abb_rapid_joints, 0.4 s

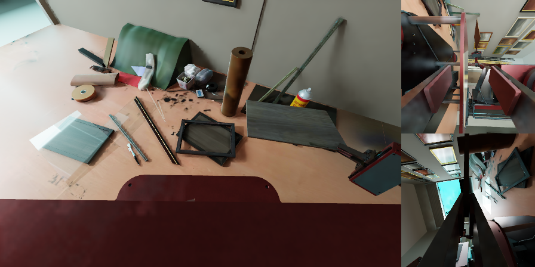R joints 128 10 -9 127 49 45 -81, 350 -450 458, 68 72 -10, -17 3 -98, 5. L joints -87 -9 8 111 159 -65 -69, 107 361 357, 32 -95 0, 1 0 100, 50. Torso joints 15. Base. Camera 95 0 908, 56 -1 -83, 1 -100 1
T_ROB_R: MoveAbsJ [128.1,10.1,-8.9,127.4,48.9,44.6,-80.9], vmax, fine, tool0;
T_ROB_R: g_MoveTo 5.0;
T_ROB_L: MoveAbsJ [-87.3,-8.6,8.4,111.2,158.6,-65.5,-69.4], vmax, fine, tool0;
T_ROB_L: g_MoveTo 50.4;
Set_torso [15.0];
Set_base [0.0,0.0,0.0];

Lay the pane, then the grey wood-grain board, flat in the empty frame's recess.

T_ROB_R: g_MoveTo 0.0;
T_ROB_L: MoveAbsJ [-94.7,-9.3,14.3,110.0,158.7,-65.2,-71.1], vmax, fine, tool0;
T_ROB_L: g_MoveTo 49.2;
